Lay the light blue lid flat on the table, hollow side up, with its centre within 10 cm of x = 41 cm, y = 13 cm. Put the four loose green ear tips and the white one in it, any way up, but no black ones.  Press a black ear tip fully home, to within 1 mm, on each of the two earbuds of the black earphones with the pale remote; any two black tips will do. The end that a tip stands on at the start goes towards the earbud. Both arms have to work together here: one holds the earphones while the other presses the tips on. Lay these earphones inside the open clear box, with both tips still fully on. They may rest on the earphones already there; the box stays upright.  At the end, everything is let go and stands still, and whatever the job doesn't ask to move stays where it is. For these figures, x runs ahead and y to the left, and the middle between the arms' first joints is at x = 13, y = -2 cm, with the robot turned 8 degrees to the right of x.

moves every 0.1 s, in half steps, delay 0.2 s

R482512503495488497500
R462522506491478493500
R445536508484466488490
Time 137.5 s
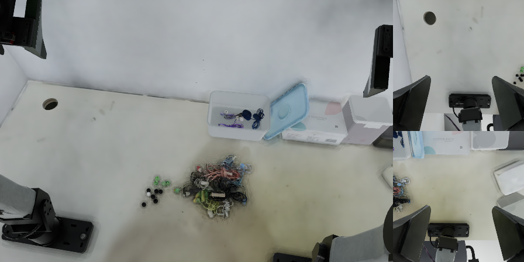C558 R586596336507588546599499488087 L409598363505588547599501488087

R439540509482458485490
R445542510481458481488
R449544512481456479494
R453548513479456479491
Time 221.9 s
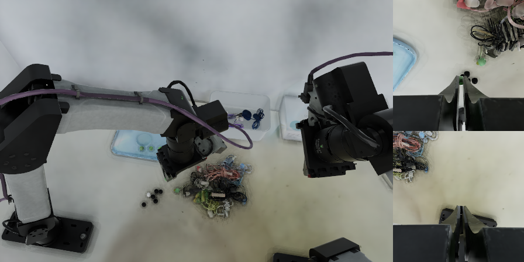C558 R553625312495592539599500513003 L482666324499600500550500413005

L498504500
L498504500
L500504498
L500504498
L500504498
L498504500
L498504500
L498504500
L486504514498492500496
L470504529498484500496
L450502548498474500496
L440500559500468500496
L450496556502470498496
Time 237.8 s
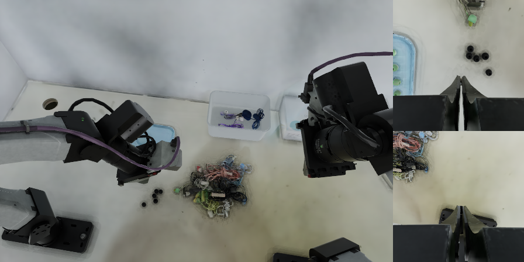C558 R553625312495592539599500513003 L468664322546589503508499400002

L512502571503444495499
L510504571503444495499
L510504571505444495499
L511504573506444497499
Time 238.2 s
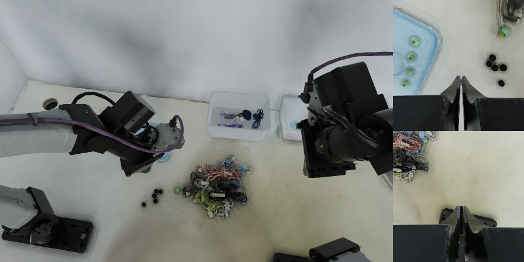C558 R553625312495592539599500513003 L468664330544589514533499406002

L509502574506444497499
L509502575506442497499
L505504574506442497499
L505504574506442497499
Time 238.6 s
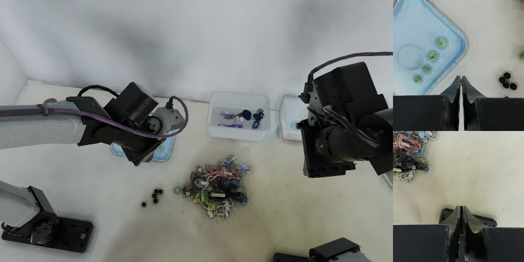C558 R553625312495592539599500513003 L468663339537589527560499420002

L504508568506444497499
L503510564506446497499
L504516552506458497499
L502522544506468497499
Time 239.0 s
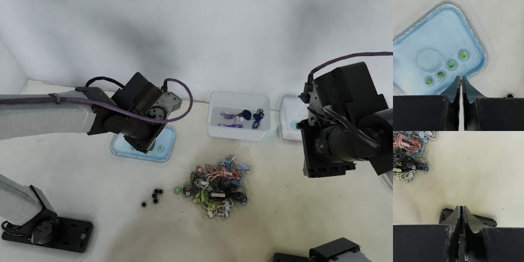C558 R553625312495592539599500513003 L468663347528589535578500438002

L503526534506480497499
L504526530506486497499
L503528524506492499499
L501532522506494499499
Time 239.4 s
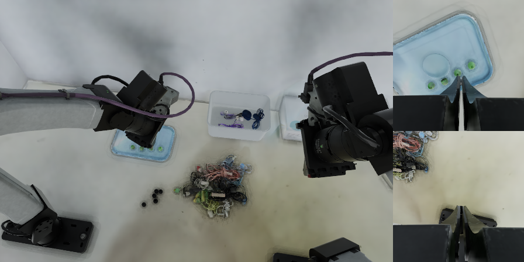C558 R553625312495592539599500513003 L468665350525589539585500447002

L499534518504494499499
L496532515504494499499
L493534509
L491534505
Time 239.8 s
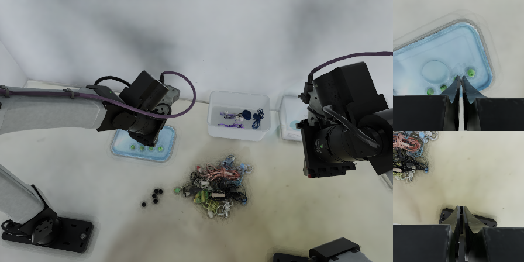C558 R553625312495592539599500513003 L470666352526588541585499448002

L489534506
L489534506
L488532504501496504514
L488532504501496504513
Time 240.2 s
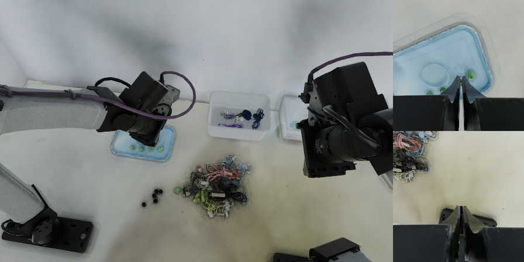C558 R553625312495592539599500513003 L470667352526587541585499448002

L488532504499496504511
L488530504
L488526502
L494512503
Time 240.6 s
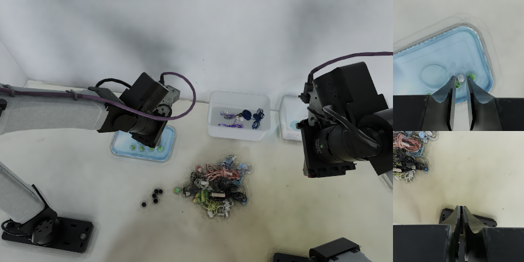C558 R553625312495592539599500513003 L469669352525588541586499449014

L499502504
hold
hold
hold
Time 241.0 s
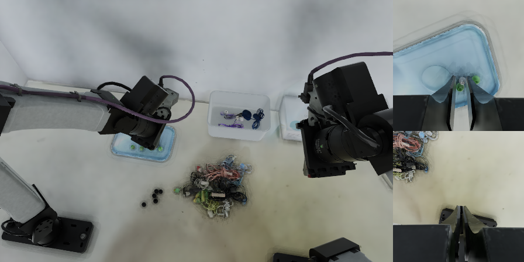C558 R553625312495592539599500513003 L469671353524588542586500450014

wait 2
L500480498
L500458498
L503446495500502500500
L509436493502504500500
L518436485509514495500
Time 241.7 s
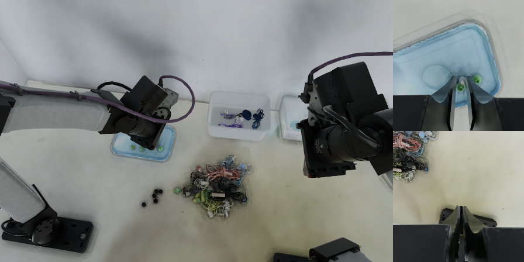C558 R553625312495592539599500513003 L468670352523589540586501450014

L525444476515524492500
L535454461519534489500
L537466450523544489500
L545470447524548486506
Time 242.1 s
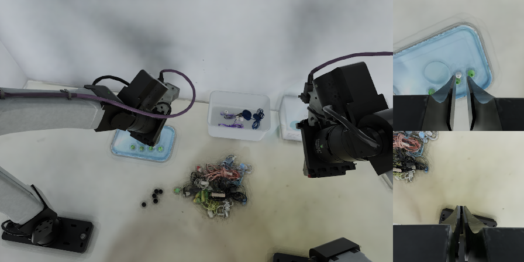C558 R553625312495592539599500513003 L470664351527586543584500446014

L554464454528550482506
L562458456529552480505
L564456456529552478500
L566456454529554476500
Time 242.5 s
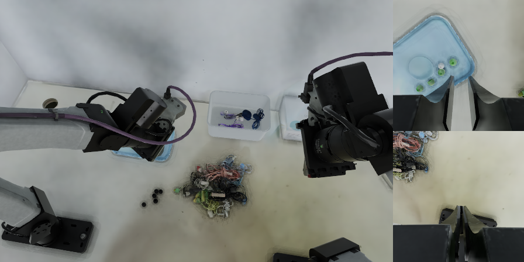C558 R553625312495592539599500513003 L475663342540581544570505429020

L566458452529554476500
L569456449528556474505
L571454447528556474505
L571452445528556474505
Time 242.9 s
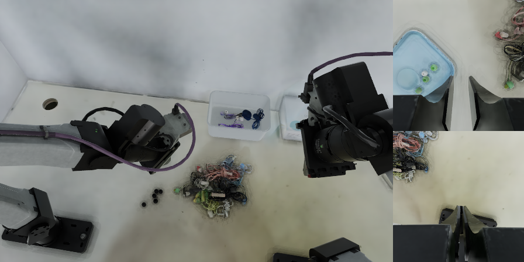C558 R553625312495592539599500513003 L480662336552574543555510417021

L571450445528556472500
L570448443526558472500
L570448441528558472500
L570444439528558472500
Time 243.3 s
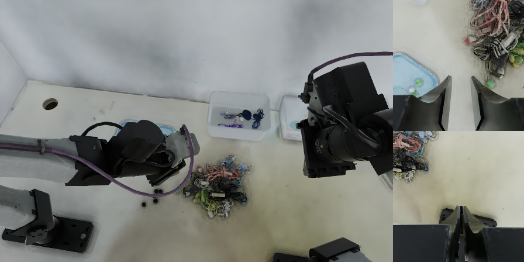C558 R553625312495592539599500513003 L487660328567565536533517407027

L569446435528558472500
L568446438528558472506
L565448436526558472506
L551458450521546477500
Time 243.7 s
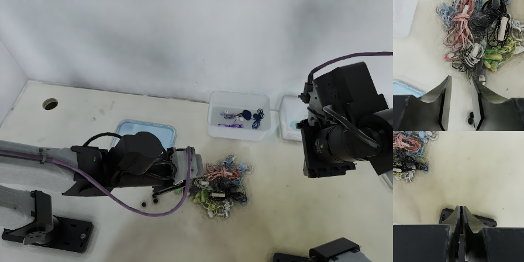C558 R553625312495592539599500513003 L495657320579556526512526404029

L547468451519546479500
L543474451519546479500
L538476454517542481500
L534478457514536482500
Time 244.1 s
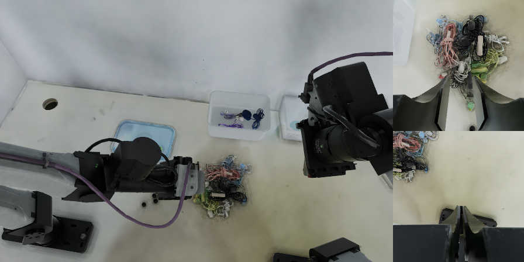C558 R553625312495592539599500513003 L500655316586549516498534406032

L533480461512530482500
L527480466508526485500
L522486469506522487500
L520486473504518487500
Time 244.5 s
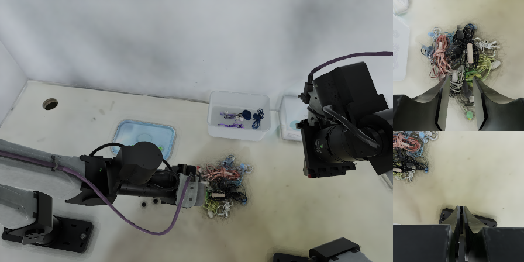C558 R553625312495592539599500513003 L502656313588547510490538408032

L518492473504516489500
L518496473503516490500
L519496475503514490500
L517488477503514490500
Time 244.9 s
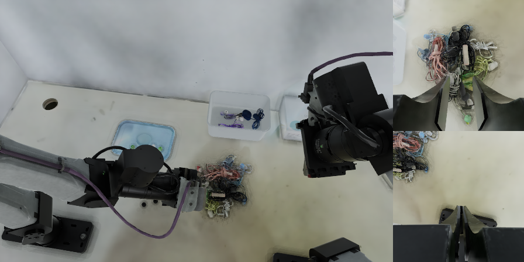C558 R553625312495592539599500513003 L503658312588546508488539409032

L517482477502514488500
L517476477502512488500
L515478478503514490500
L513480478503512492500
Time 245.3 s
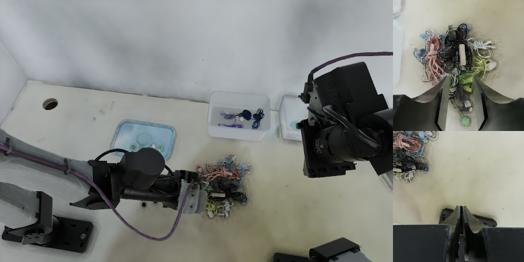C558 R553625312495592539599500513003 L504659312589545508488539409032

L513482480503512492500
L512482482501512492500
L508486489501508494500
L505490493501506496500
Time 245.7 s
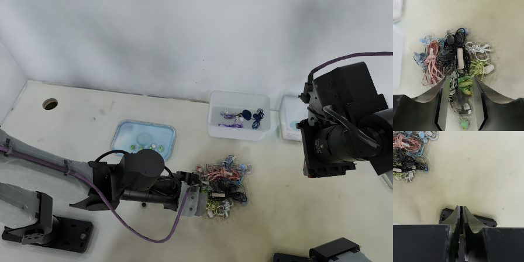C558 R553625312495592539599500513003 L505658310590543506486540409032

L501494496
L502496498
hold
hold
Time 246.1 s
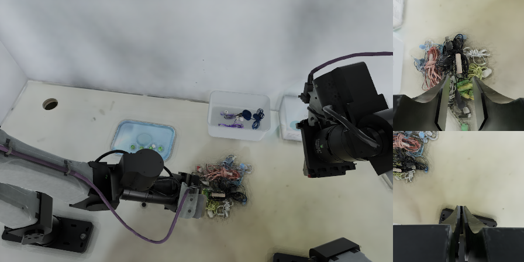C558 R553625312495592539599500513003 L505657309591542503484541410032

hold
L510504501
L522510501
L533516503
L539520506
L538502511
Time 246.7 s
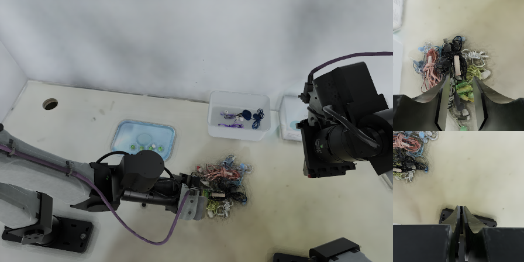C558 R553625312495592539599500513003 L506660308590543502483540410032

L536494513501496494500
L531494516501494494500
L526498514501494496500
L522502515499494496500
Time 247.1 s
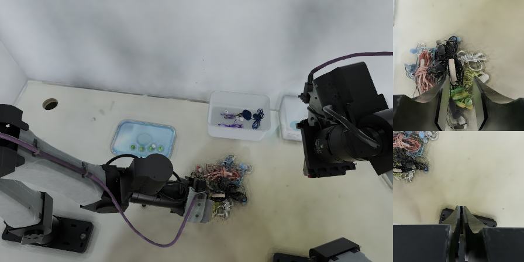C558 R553625312495592539599500513003 L509662308590543501482540410032

L521502517499494496500
L521502517499494496500
L519504517
L519508517
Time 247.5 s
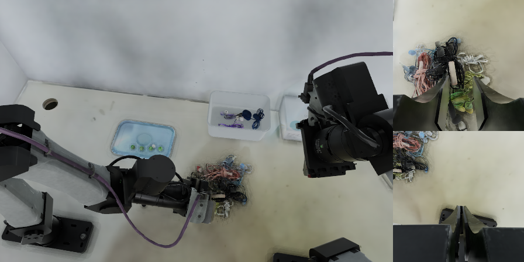C558 R553625312495592539599500513003 L510663308590543502482541410032

L519508517
L514506516
L513504516
L510504515
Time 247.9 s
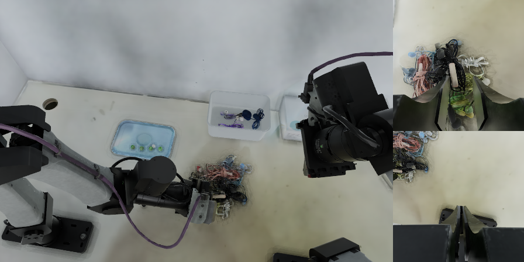C558 R553625312495592539599500513003 L511664309591541501483541410032

L510504515
L510504515
L508504515
L504506512
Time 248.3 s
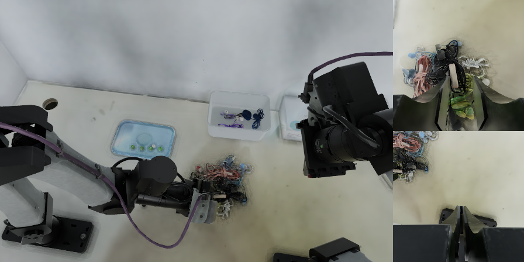C558 R553625312495592539599500513003 L512664309591541502483541410032

L499506508
L497506505
L497506505
L497506505
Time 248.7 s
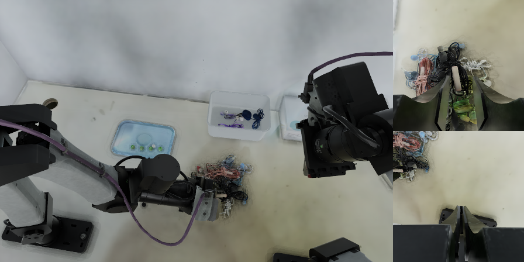C558 R553625312495592539599500513003 L513664310591540502484541410032

L496506503
L496506503
L496504503
L496504503
L496504503
L496504503
L496504503
L496504503
L496504503
L496506503500500502495
L496508503500500502495
L496508503500500502493
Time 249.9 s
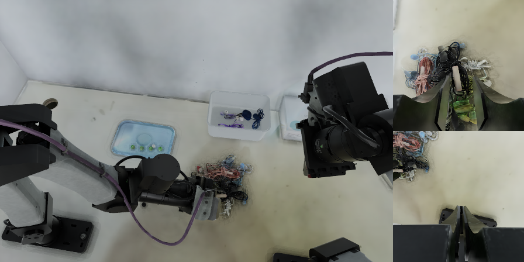C558 R553625312495592539599500513003 L513664310591541502484540410031

L496508501
L496510503502500502494
L496510503
L496510503502500502494
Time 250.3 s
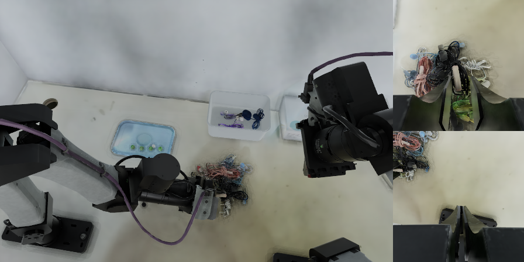C558 R553625312495592539599500513003 L513664310591541502484540410024

L496508503502500502495
L494508503502500502495
L494508503502500502505
L494508503
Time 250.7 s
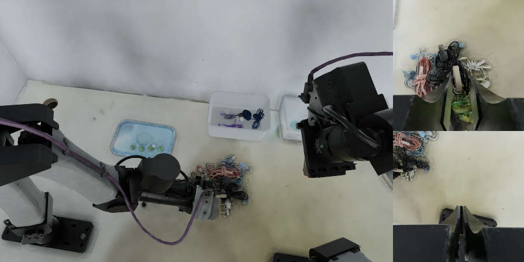C558 R553625312495592539599500513003 L513664310591540502484540410023

L494508503502500502490
L494508503
L494508503
L494508501
L494508501
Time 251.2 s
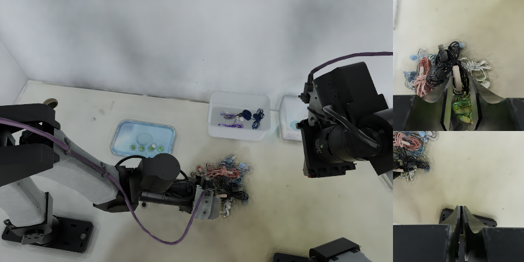C558 R553625312495592539599500513003 L513664310592540502484540410023

L494508501
L494508501
L494508501
L494508501
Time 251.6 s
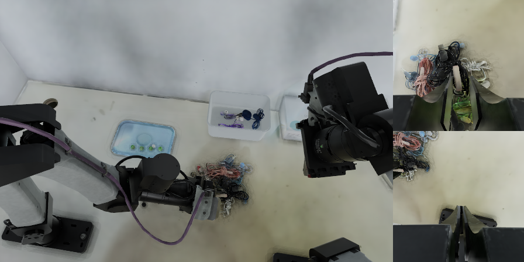C558 R553625312495592539599500513003 L513664310592540502484541410023

L494508501
L494492501
L492476501
L482454501
L474430500
L469414494
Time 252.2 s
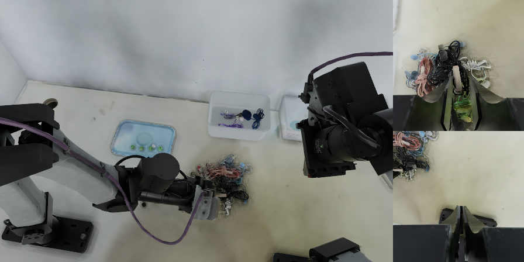C558 R553625312495592539599500513003 L512664311591541502484541410023

L470402486497504494490
L487422480497508492490
L498444476497510492490
L511462476497510490490
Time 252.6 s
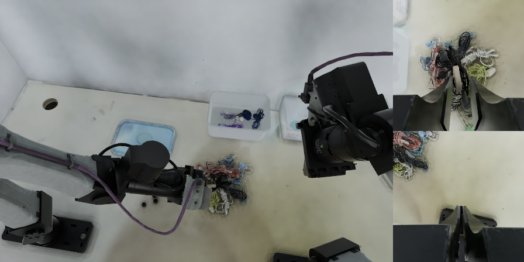C558 R553625312495592539599500513003 L505654314589545507486541410023

L519458477498510486490
L525448478499510482490
L525446480499510482490
L525446480499510482490
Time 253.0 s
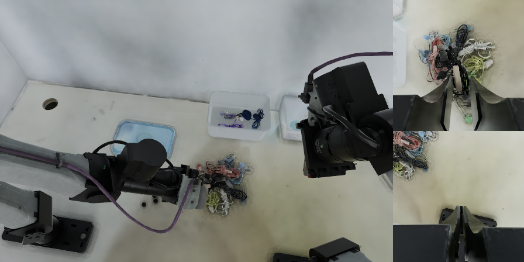C558 R553625312495592539599500513003 L503656313587549507484540410023

L522450485499508482490
L520462485498508486490
L518472487499506490490
L517478491499504492490
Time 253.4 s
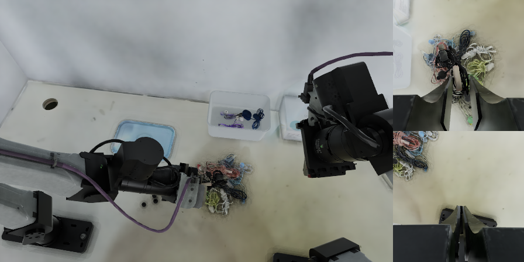C558 R553625312495592539599500513003 L504653313589545506485541410023

L512484496499502494490
L506490499
L502496502
L502496502
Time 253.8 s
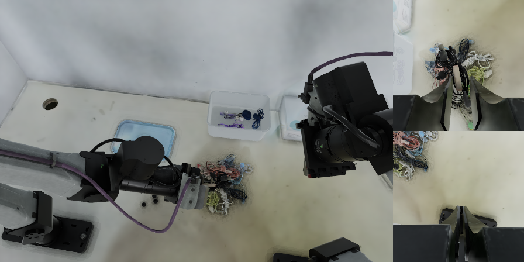C558 R553625312495592539599500513003 L506650311590543503484541410023

hold
hold
hold
R476502502498498500498 L488498498501488508490
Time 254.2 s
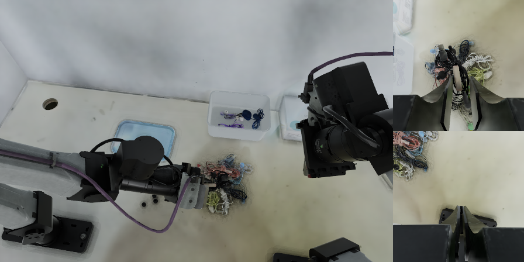C558 R553625312495592539599500513003 L506650311591542503484541410023

R452506503496498501498 L475498494502476516490
R428508505494496501498 L467500493503468524490
R419504510496500501498 L456514506504460530490
R414500517498504500498 L448532518505456536490
R440494519502508502498 L451542523505464534490
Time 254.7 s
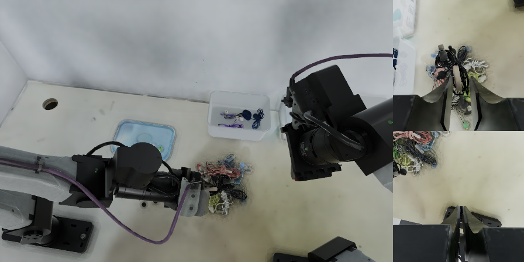C558 R543628311493594533598500520003 L506644306590542508489541410023

R438492519505508503498 L449540524505464534490
R432494518505506503498 L451532523507464531490
R412498519502502502498 L450524517507462531490
R430498518 L454522519506468527490
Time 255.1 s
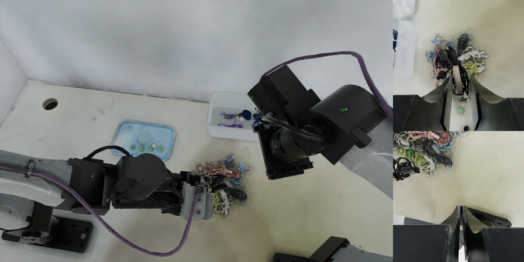C558 R534628311493595531598500521003 L503646307584550518496541409023

R430498518503504504498 L449524524508466529490
R426496517503504504498 L445526524509466531490
R408498518501500504498 L444524518509464533490
R428500517 L448524520508470529490
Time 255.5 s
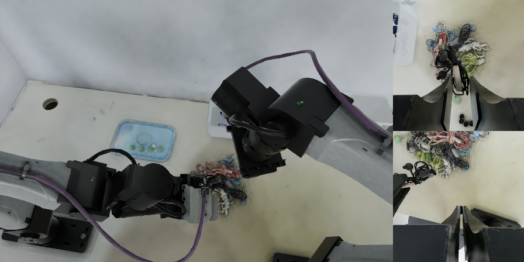C558 R522629312493596528597501524003 L500646306577557529503541409023

R427500515500502502498 L447528522511468531490
R423500511500502502498 L441536525511466537490
R406500510500500502498 L441534523512464539490
R430506506 L445534524511468535490
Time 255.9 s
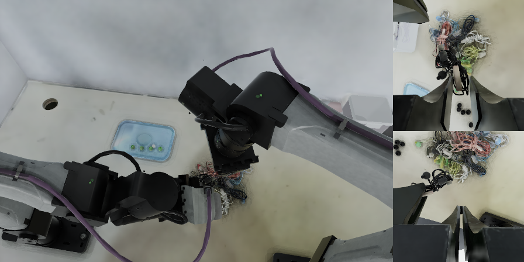C558 R509630313491596527597502526003 L498644305571561536511542410023

R432504508498502500498 L439534527511468535490
R426502509498500500498 L435534528513466536490
R410504507496498501498 L437530525514466540490
R433510500 L443526525513472536490
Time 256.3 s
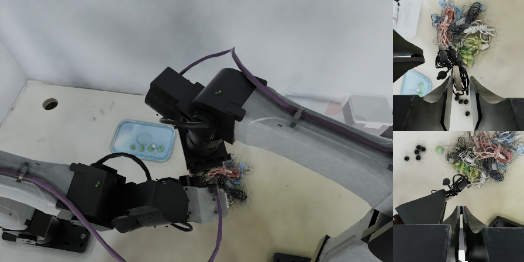C558 R499631314490596526596503527003 L495645306563565543517542411023

R439512497493498497498 L437526527516468538490
R443510494492498497498 L431526528516468538490
R437508495492496497498 L431526528516468540490
R456514488491498493498 L435524528515474536490
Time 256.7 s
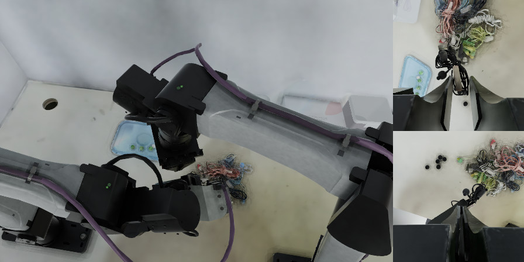C558 R486631316488596526595504530003 L493645306552570549524543413023

R472522486491498493498 L430520531518468540490
R482526486491500491498 L428518531519466544490
R484524488491500493498 L429516529519468544490
R487526492491500495498 L427516529518472542490
